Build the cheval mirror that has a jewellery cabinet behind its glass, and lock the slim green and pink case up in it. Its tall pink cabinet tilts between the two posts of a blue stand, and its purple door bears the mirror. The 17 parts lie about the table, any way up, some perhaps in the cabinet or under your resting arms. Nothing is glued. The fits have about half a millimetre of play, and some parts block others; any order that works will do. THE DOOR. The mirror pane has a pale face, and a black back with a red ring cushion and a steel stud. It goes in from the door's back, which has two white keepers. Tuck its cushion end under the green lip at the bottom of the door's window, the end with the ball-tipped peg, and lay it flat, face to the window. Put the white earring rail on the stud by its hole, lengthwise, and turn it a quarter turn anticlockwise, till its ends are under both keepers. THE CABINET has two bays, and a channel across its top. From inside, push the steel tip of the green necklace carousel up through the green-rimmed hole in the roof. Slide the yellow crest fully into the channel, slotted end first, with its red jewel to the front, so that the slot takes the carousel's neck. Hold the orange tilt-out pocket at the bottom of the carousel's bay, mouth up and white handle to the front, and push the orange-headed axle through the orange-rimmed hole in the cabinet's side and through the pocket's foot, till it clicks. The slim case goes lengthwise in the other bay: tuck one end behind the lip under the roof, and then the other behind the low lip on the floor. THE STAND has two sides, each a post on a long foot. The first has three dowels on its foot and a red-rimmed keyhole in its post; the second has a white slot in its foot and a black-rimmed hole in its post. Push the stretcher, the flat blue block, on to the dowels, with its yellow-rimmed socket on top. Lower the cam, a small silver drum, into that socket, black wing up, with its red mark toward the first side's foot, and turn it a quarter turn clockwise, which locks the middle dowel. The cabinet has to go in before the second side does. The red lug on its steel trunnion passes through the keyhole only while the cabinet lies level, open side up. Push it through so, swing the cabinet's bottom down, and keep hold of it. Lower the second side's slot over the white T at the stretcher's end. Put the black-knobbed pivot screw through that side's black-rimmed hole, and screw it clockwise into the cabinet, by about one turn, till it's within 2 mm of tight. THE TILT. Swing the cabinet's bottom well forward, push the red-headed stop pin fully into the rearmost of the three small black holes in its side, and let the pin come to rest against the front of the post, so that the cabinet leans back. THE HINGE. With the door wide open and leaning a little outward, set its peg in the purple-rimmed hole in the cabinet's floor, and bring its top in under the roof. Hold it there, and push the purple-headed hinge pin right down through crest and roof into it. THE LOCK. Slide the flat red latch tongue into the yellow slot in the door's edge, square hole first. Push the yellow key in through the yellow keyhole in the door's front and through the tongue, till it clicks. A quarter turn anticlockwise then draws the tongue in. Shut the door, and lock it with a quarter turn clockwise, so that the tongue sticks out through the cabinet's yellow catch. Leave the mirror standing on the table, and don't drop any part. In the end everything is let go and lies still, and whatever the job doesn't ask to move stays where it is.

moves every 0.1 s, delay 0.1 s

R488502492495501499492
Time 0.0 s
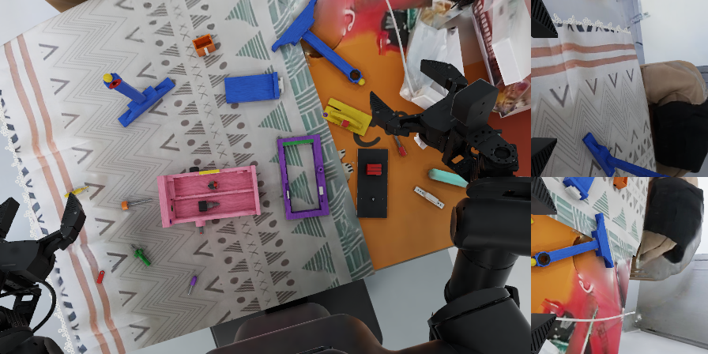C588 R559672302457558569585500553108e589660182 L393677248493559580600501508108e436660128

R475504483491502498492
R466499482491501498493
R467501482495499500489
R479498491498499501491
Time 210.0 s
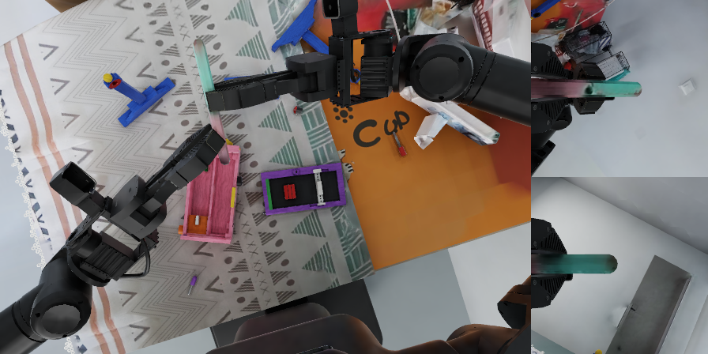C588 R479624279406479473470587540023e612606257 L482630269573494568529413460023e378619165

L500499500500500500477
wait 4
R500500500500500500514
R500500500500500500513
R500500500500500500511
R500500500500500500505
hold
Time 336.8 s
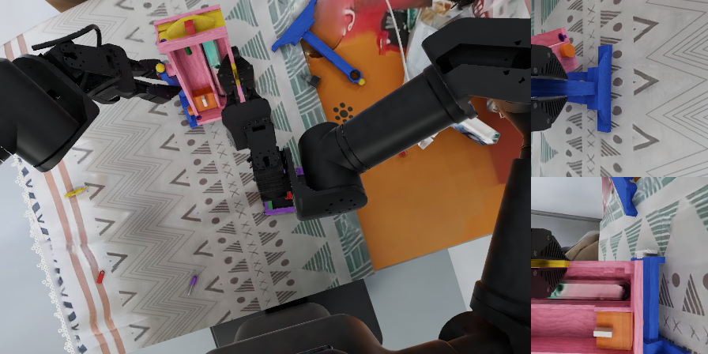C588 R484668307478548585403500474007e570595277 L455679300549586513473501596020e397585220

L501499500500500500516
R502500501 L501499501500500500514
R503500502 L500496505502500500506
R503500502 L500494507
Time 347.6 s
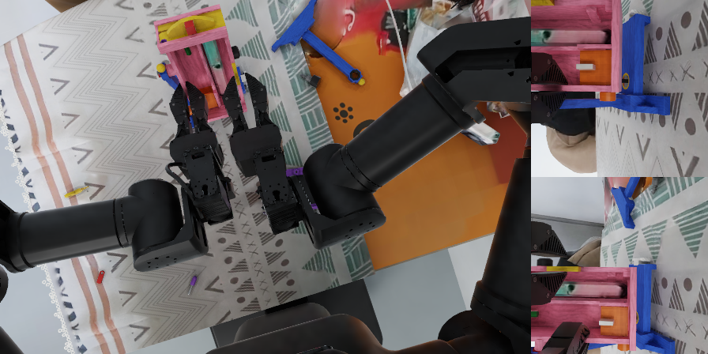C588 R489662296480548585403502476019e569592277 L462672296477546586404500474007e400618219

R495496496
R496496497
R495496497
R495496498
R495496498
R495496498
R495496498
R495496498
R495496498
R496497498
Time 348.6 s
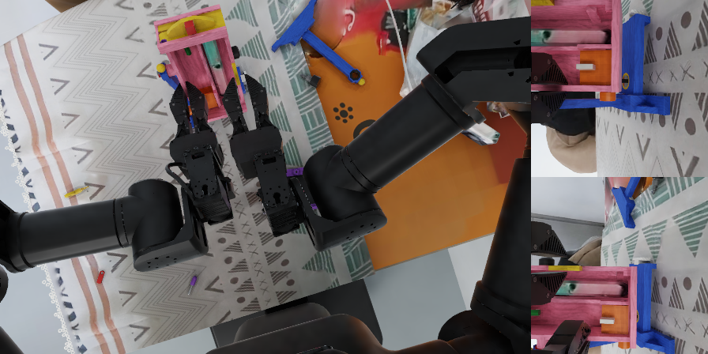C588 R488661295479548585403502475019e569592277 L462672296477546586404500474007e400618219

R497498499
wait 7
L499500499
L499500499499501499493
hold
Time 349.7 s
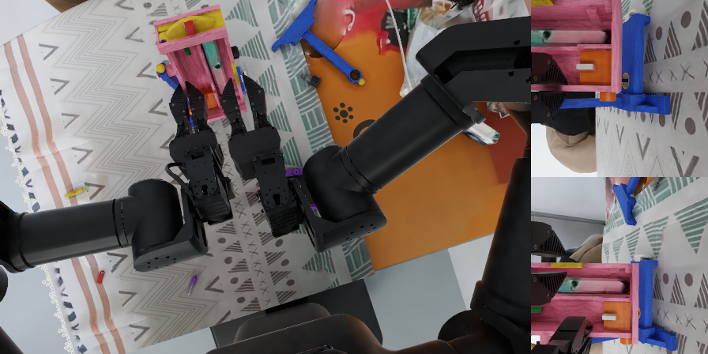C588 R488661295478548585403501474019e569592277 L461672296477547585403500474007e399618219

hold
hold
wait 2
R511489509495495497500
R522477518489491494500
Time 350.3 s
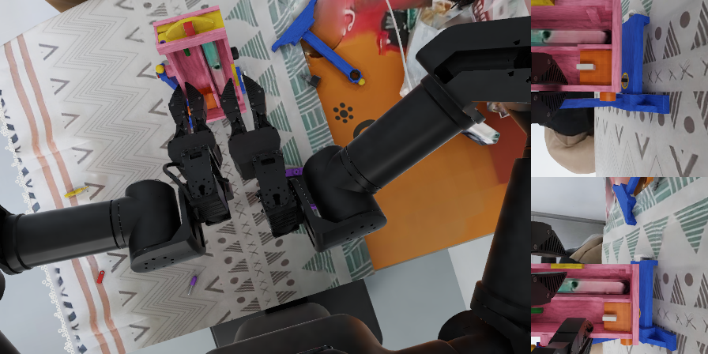C588 R488661295475552582405502470019e575588275 L461672296478547585403501474007e399617218

R531474528489493493507
R529481529490492494507
R529492529490492493515
R531498531490493493512
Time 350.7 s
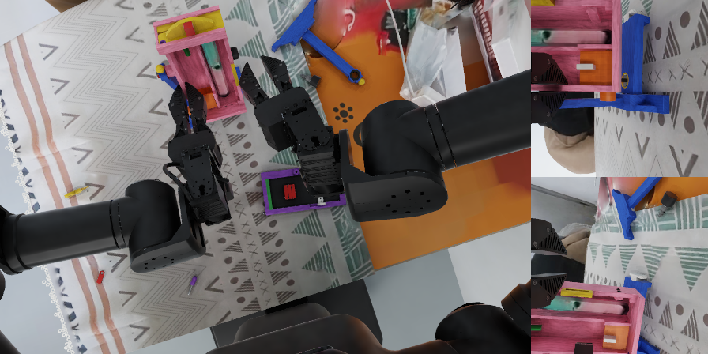C588 R499656303471569566411505455027e595573266 L461672296478547585403501474007e399617218

R530505529490492493508
R530510529489493492500
R521508520493497495500
R519510518494497495500e500503501
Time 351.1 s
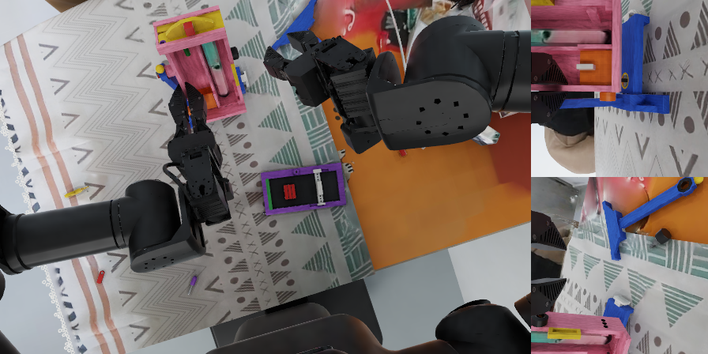C588 R508659313471580553417506445035e602569261 L461672296478547585403501474007e399617218

R522520516491493494500e495503505
R519516518493495496500
R519519517493496495500
R521525516491494493500
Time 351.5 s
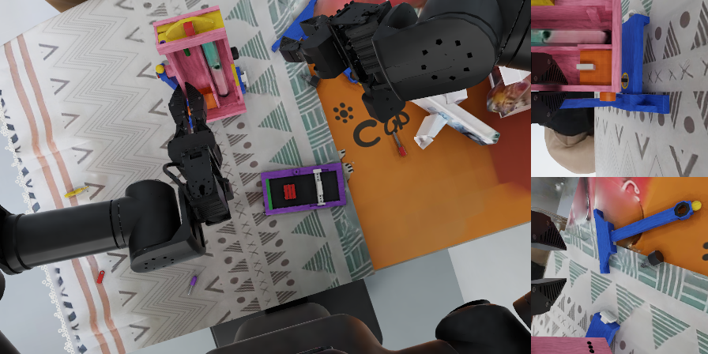C588 R515666318471587540423504436035e599569263 L461672296478547585403501474007e399617218

R522525517492495493500
R520527515493495494500
R519530513493495494500
R519530512493496494500
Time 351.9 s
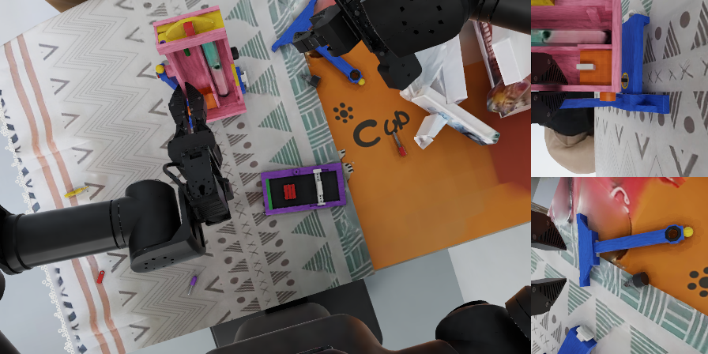C588 R522676324475593528430503429035e591569267 L461672296478547585403501474007e399617218

R513520508495498496500e489511508
R511518506497499497500e493512506
R507517504497498499500
R508517504497498498500
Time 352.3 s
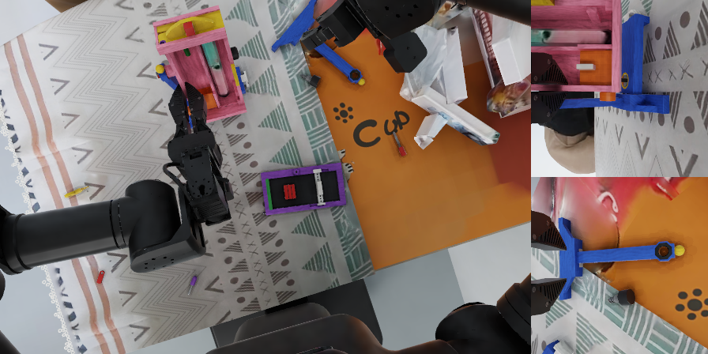C588 R525683327478595522433502426035e586573271 L461672296478547585403501474007e399617218

R508514503497499498500
R507512502498499498500
R507510502
R505509502498500498500
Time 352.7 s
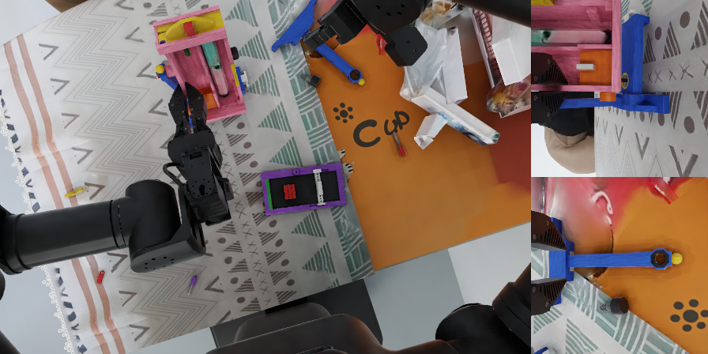C588 R527687328479596519435501424035e583575272 L461672296478547585403501474007e399617218

R505508502
R505508502499500499500
R506509501498499499500
R505507501
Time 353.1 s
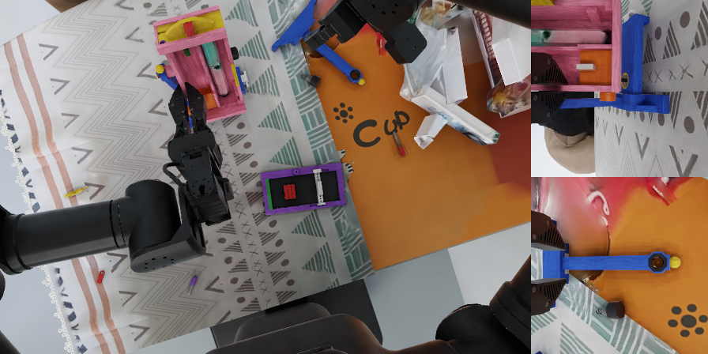C588 R528690329479596517436500423035e582576273 L461672296478547585403501474007e399617218

R504504501
R503502500
R503502500
R503502499
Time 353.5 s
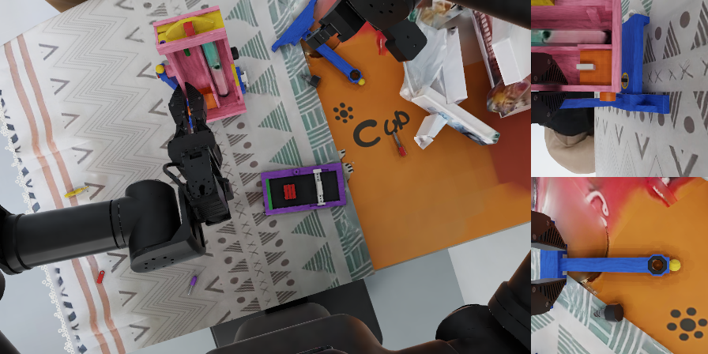C588 R528690329480597517436500423035e581576273 L461672296478547585403501474007e399617218

R503502499
R503502499
R503502499
R503502499
R503502499
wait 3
R498514502
R495527504
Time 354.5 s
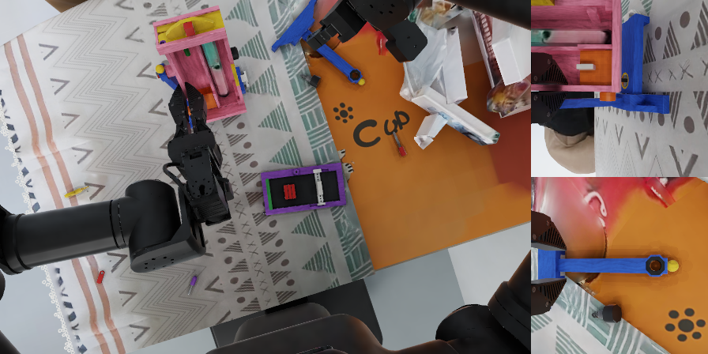C588 R528692330480597517435500424035e580578274 L461672296478547585403501474007e399617218

R494529502
R495523502
R495517503
R495515503
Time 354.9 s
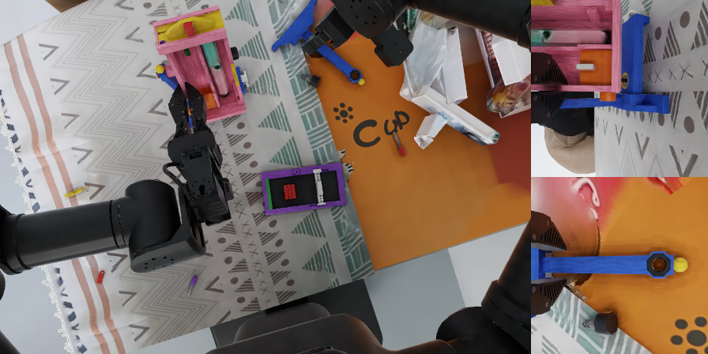C588 R527702330481597516435500424035e576583275 L461672296478547585403501474007e399617218

R497508502
R498502501
R498500501501500500465
R498500501501500500465
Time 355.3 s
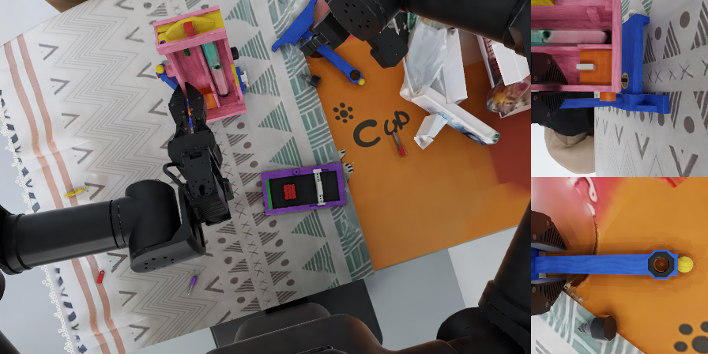C588 R527704331481597517435501424026e575585276 L461672296478547585403501474007e399617218

R498501499500500500474
R499498501500500500480
R499498501500500500480
R499498500500500500480
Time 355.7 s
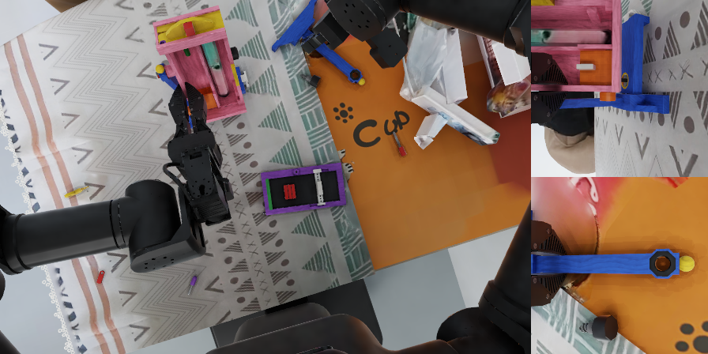C588 R526704331481597517435500424020e575584276 L461672296478547585403501474007e399617218

R499490501
R499481501
R498475503
R498475503
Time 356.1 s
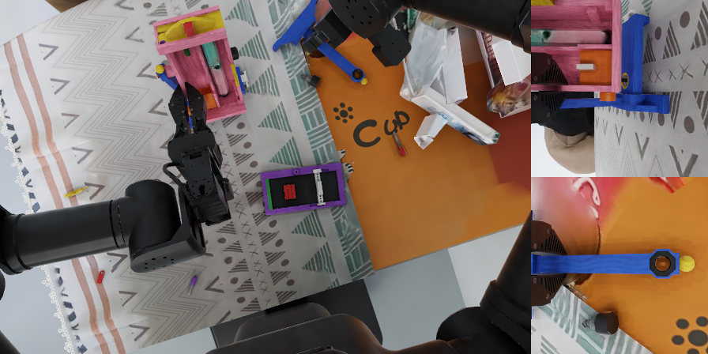C588 R527699330482597516435500424020e576582275 L461672296478547585403501474007e399617218

R497484503
R497492503
R498497501
R498498501
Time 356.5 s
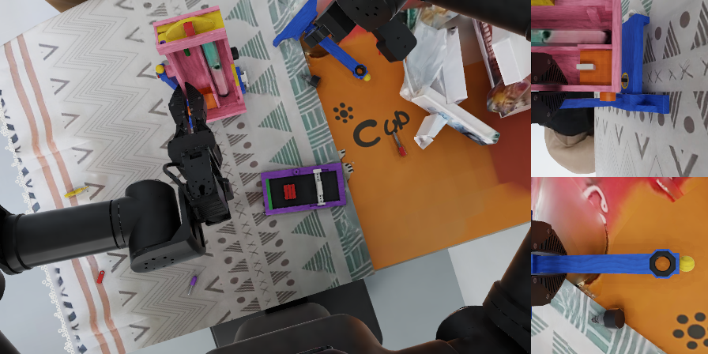C588 R527695331481597517435501424020e577579275 L461672296478547585403501474007e399617218

R498498501
R498498501
R498498501
R498498501
R498498501
R498498501
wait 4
R497491496496506502490
R494482491491513504490
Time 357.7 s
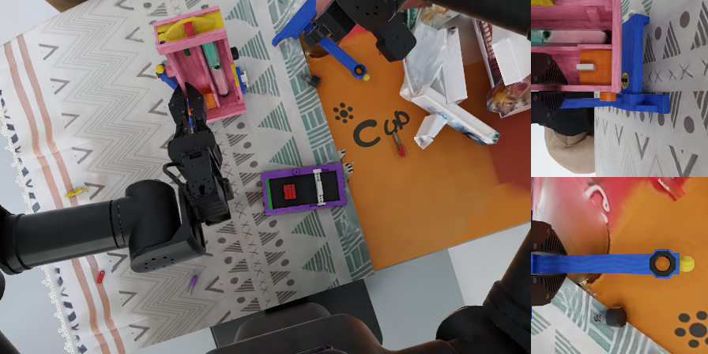C588 R526694329480597514433497426020e576579275 L461672296478547585403501474007e399617218

R492478492490515504490
R492480493490515503490
R492483492490514503490
R492485492490514503490
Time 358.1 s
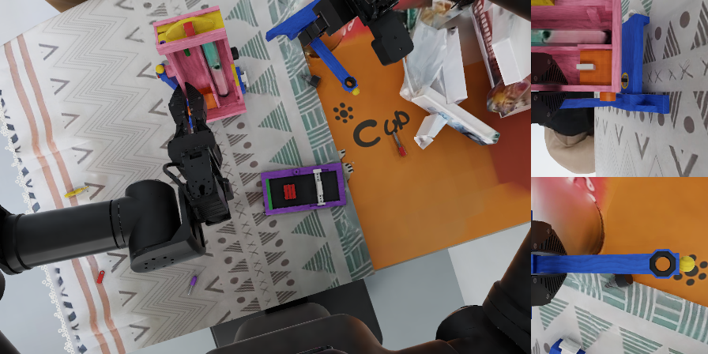C588 R522686325477597504419483445020e575578275 L461672296478547585403501474007e399617218

R493489491490514503490
R494492491489514502490
R495495491488515501490
R494495492488514501490
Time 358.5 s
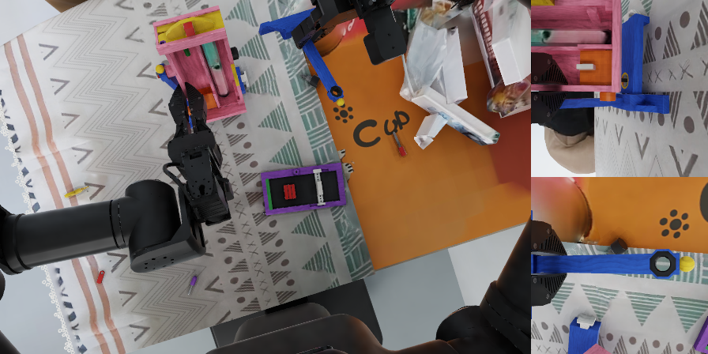C588 R518681321472596493410471467020e572579276 L461672296478547585403501474007e399617218

R496497491488514501490
R495497491488514501490e496513502
R496498491488513501490
R494498492488513502490
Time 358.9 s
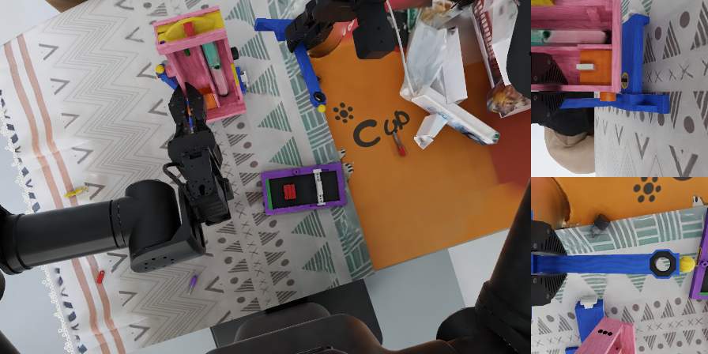C588 R514677317466592482407464492020e569583277 L461672296478547585403501474007e399617218

R495499492487513501490
R496500491487513501490
R497501492487513501490
R496500491486513501490
